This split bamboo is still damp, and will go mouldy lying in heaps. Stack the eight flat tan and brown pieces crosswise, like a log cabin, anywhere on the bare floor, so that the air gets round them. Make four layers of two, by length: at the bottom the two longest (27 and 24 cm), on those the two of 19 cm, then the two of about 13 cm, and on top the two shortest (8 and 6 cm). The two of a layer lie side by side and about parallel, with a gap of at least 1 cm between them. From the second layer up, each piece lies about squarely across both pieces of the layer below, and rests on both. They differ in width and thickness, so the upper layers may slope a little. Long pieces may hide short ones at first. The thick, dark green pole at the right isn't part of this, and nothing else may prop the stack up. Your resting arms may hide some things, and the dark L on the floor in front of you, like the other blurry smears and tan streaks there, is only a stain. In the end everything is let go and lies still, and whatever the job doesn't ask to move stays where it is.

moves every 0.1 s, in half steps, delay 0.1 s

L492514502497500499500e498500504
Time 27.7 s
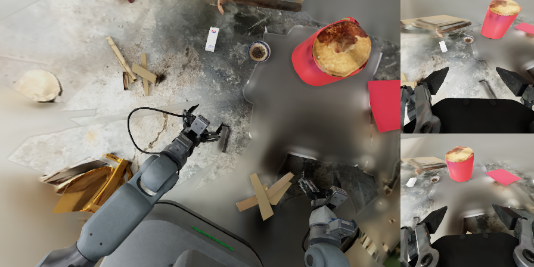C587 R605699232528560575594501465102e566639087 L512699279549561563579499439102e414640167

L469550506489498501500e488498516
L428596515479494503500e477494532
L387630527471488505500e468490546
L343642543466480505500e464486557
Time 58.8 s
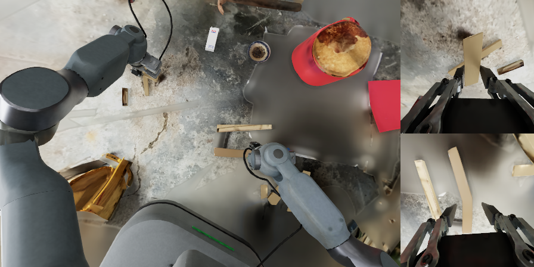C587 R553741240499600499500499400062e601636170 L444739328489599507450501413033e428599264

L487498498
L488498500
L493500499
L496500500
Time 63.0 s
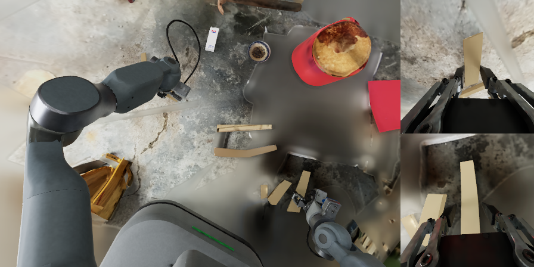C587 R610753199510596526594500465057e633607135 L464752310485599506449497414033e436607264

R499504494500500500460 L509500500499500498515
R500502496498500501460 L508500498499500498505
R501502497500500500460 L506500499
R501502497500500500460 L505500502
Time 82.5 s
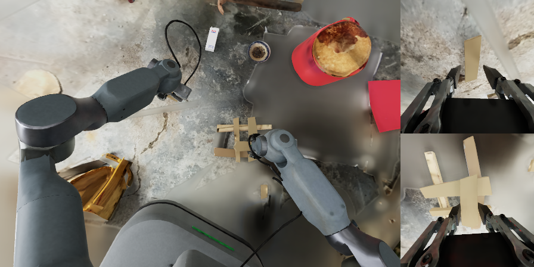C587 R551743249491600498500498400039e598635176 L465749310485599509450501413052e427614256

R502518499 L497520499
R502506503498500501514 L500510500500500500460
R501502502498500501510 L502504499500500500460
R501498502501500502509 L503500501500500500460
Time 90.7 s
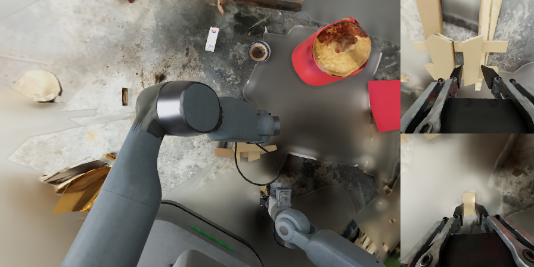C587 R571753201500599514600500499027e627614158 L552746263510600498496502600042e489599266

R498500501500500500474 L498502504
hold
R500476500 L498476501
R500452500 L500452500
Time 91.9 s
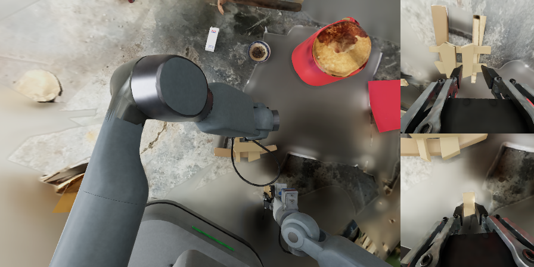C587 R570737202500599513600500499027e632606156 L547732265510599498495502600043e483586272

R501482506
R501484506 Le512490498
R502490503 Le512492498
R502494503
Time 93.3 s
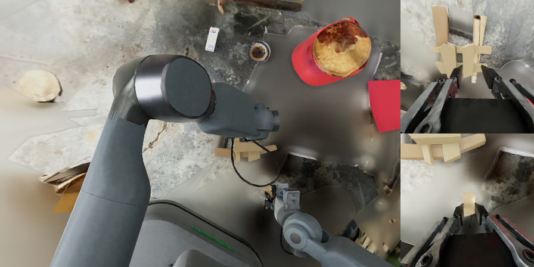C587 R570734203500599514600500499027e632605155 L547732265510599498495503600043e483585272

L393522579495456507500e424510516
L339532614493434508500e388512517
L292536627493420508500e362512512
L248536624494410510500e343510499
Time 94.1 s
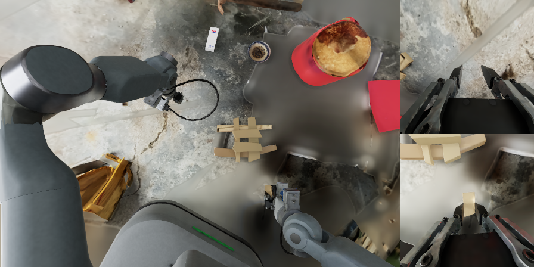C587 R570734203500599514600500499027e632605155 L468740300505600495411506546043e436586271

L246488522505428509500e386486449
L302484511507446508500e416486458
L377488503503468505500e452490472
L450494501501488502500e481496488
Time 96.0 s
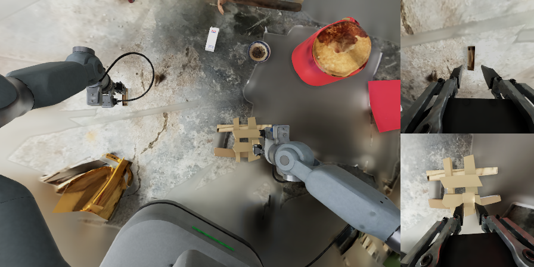C587 R558733251491599509600509502027e615600194 L419738304500600500400500499043e413583261

R504502507
hold
hold
hold
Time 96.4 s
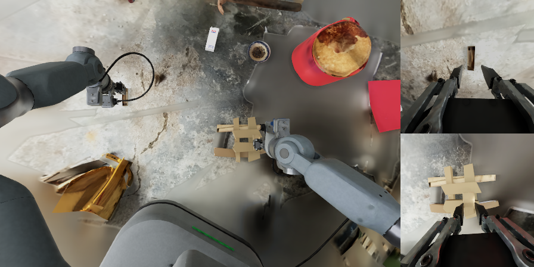C587 R559732254491599510600508502027e613599196 L419738304500600500400500499043e414584261

hold
R498518505 L500530500
R495534512 L501560502
R498538513 L497566499
R501538506 L492550502
R504538502e479512512 L490538503
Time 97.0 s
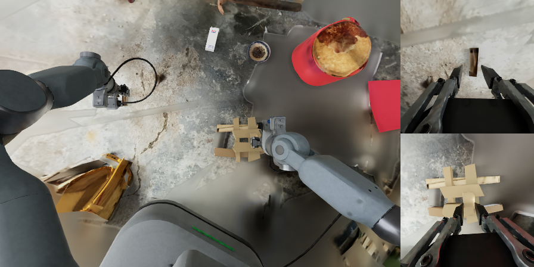C587 R557738256491599510600509502027e610602198 L420747304501600500400501499043e419591262

R502530499e484506512 L498528504
R504518500 L498520504
R503508501502502499514 L499510503501500502460
R500504500500502500510 L501504502501500502460
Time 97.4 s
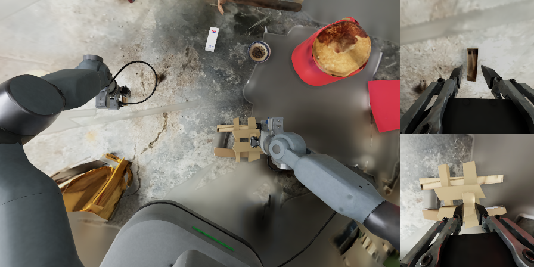C587 R558743256491599509600509502027e607604199 L419752304500600500400500499037e422597262

R500500500500500500509 L503500501500500500469
L504500500500500500479
L503500501500500500479
L503500501500500500479
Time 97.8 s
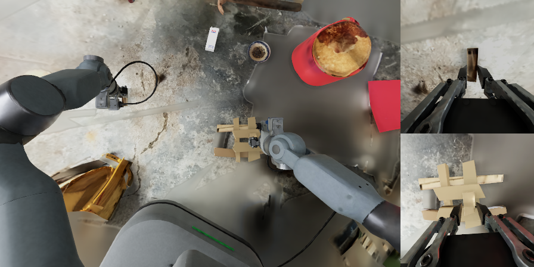C587 R558743256491599509600508501036e607604199 L419752305500600500400500499022e422596262

hold
R501476502 L502476499
R501452502 L500452500
R530438488501500502534 L504438500
R557438470501500502534 L512436493
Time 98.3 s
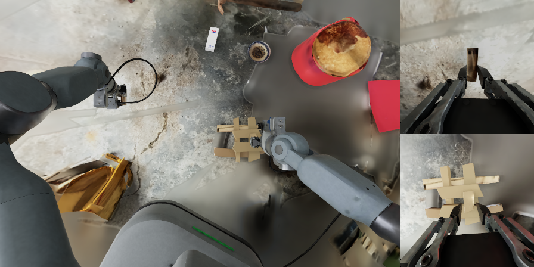C587 R559737255491599510600509501040e610600198 L419746305499600501400499499022e419591262

R576442459500500500524e560426468 L522434490
R569442459500498500507e550420471 L520434491e469440490
R564446464 L514460492e486462496
R557456467 L506486494
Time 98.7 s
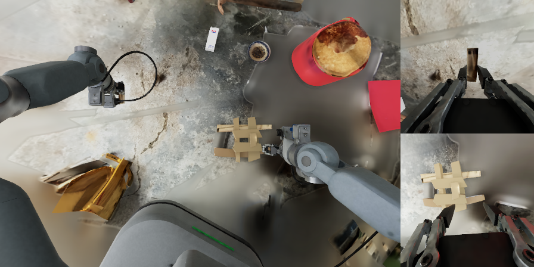C587 R572725248491599510600509502069e621587192 L422734304500600501400500499022e412580261

R544464473 L497500495
R527478482e508458498 L495500498
R523482487e501456506 L496500500
R524480486
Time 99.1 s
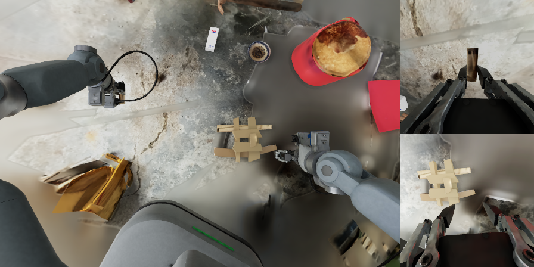C587 R580719244490599510600509502069e627579187 L422733304500600500400500499022e412579261

R527482487
R519486489
R516488491e497470506
R514490492e493468511
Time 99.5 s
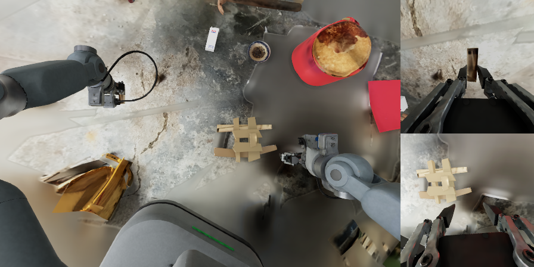C587 R584716242491599510600509502069e628573185 L422733304500600500400500499022e412579261

R515490494
R512492493 Le511496507
R512492493 Le511494507
R510494494e495478507
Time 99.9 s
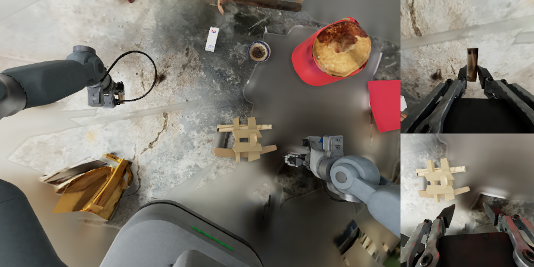C587 R586714241491599510600509502069e627569186 L421733303500600500400500498022e412578261

R506496494e493482511 L505500502
R503498498
hold
hold
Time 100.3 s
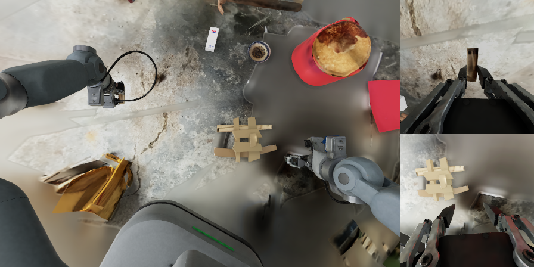C587 R587714240491599510600509502069e627567187 L421733304500600500400500499022e413578262

hold
hold
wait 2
L515502506e506502503
L551506522505502502490e523508512
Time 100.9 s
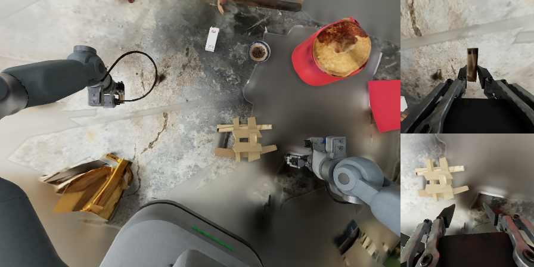C587 R588714240491599510600509502069e627567187 L422733304500600500400500499022e414578262

L602512539511506503490e544516525
L661516540512508500490e567526533
L707520528512508500490e587536536
L735518505512506500490e602544534
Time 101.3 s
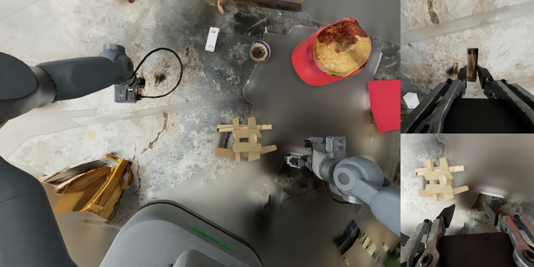C587 R587714240491599510600509502069e627567187 L445736311498600508400498502022e424582267

L759516466506504499490e613548530
L763510425e622552521
L756502385496498500490e622554509
L732492350490496503490e618554497
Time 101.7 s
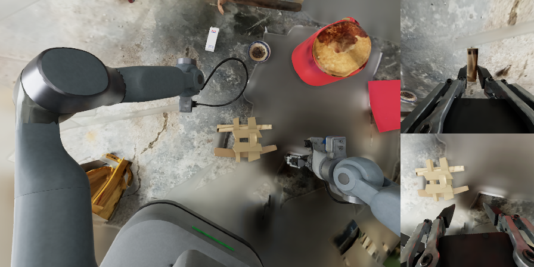C587 R587714240491599510600509502069e627567187 L495738304497599513400496502022e447591272

L704482329485496502490e610550488
L667472325483496503490e596542483
L626468341484498504490e580536480
L589472369486498503490e561528482
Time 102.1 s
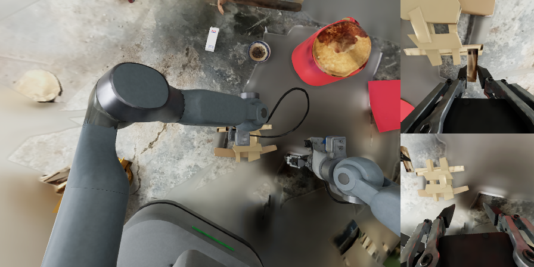C587 R587714240491599510600509502069e627567187 L533733271493600504400493499022e468600270

L549482420490498503490e534516487
L517494470e513508495
L502500495
L495502503
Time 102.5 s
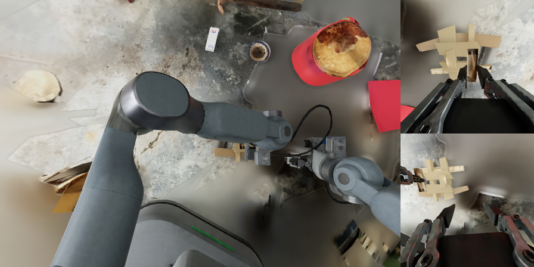C587 R587714240491599510600509502069e627567187 L543730257492600498400492499022e476604268

L497500502
L497500502
L497500502
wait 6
L510522497
L518544492502502499490
L516550488
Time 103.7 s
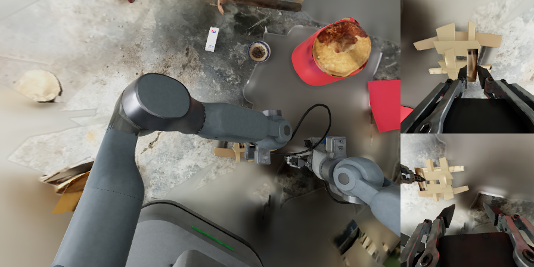C587 R587714240491599510600509502069e627567187 L544733257492600498400492499022e477605267

L503544494
L500530500
L502518499
L505508497500502500514
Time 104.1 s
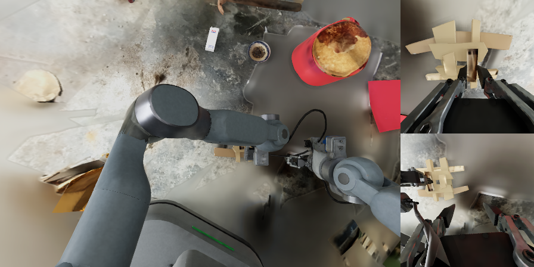C587 R587714240491599510600509502069e627567187 L544740256492600498400492499022e480610264

L503504498502502499510e497510495
L503500498502502499508e495510496
L502500495
L502498496
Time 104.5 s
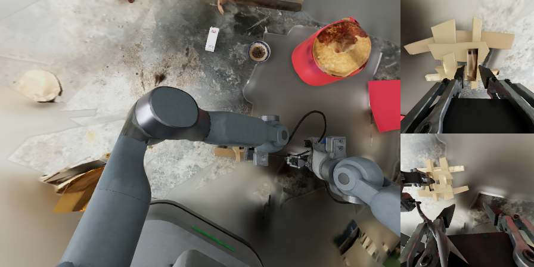C587 R587714240491599510600509502069e627567187 L545741256492600499400492500031e480611264

hold
hold
L502476499
L502452499
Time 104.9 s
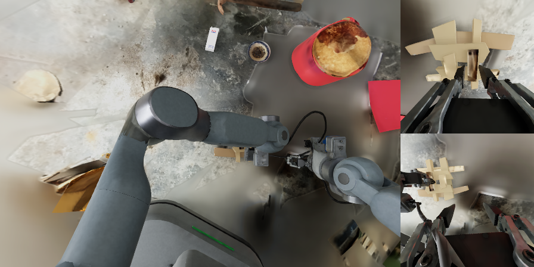C587 R587714240491599510600509502069e627567187 L545740256492600499400492500031e479610264

L475434517499500498539
L446428531499500498539
L427428541500498500529
L432426534500500500510
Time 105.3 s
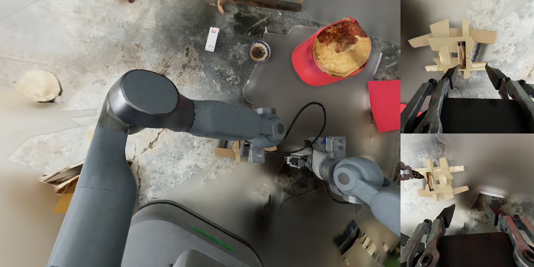C587 R587714240491599510600509502069e627567187 L537728260492600499400492499065e469602269

L431426532
L432426534
L460456518
L489484504
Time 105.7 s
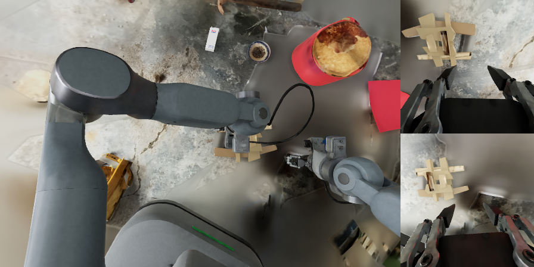C587 R587714240491599510600509502069e627567187 L524715268492600499400492499070e454592273

L502500495
hold
hold
hold
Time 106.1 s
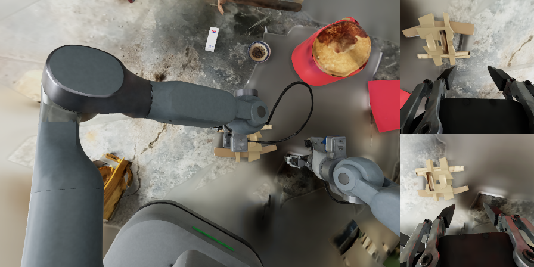C587 R587714240491599510600509502069e627567187 L523714268492600499400492499070e453591273

hold
hold
hold
hold
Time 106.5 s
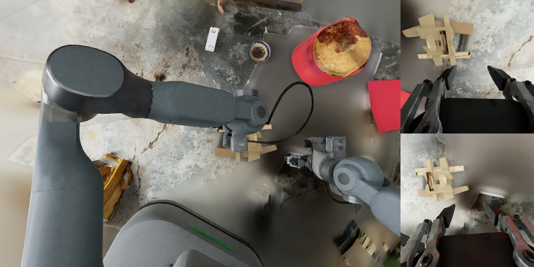C587 R587714240491599510600509502069e627567187 L523714268492600499400492499070e453591273

hold
hold
hold
hold
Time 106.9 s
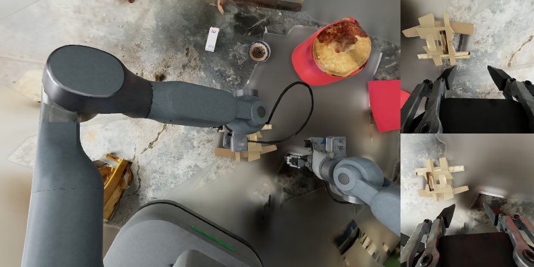C587 R587714240491599510600509502069e627567187 L523714268492600499400492499070e453591273

hold
hold
hold
hold
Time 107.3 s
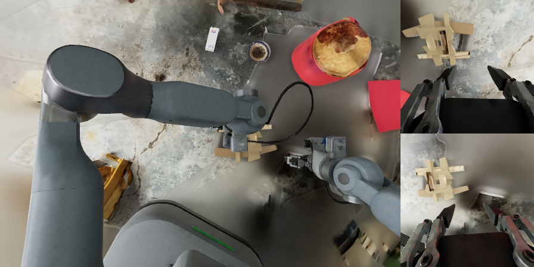C587 R587714240491599510600509502069e627567187 L523714268492600499400492499070e453591273

done
